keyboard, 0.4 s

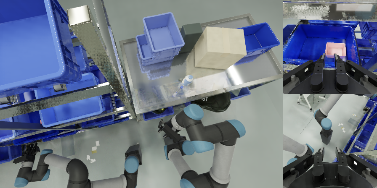R 128 809 -15, -36 88 -33, -75 -6 66, 32. L -920 1180 -121, -29 51 81, 94 0 33, 24. Camera 1106, 0 96 27, 100 0 0

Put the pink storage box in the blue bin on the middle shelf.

esc
